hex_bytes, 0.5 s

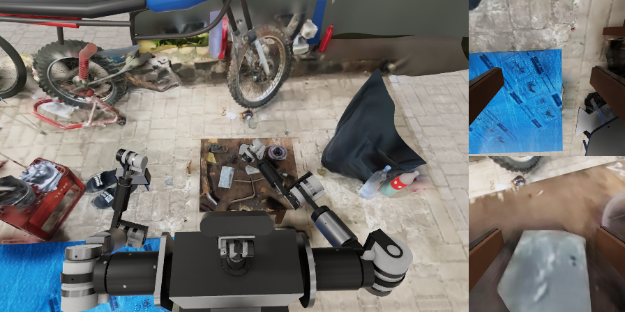R 140 1370 953, 22 69 69, 96 -1 -30, 74. L -458 1291 643, 0 100 -3, 100 0 1, 74. Camera 1388, 1 84 55, 100 -1 0

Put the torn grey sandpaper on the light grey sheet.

7E87FD7F98037E581C12D800800800800800800000
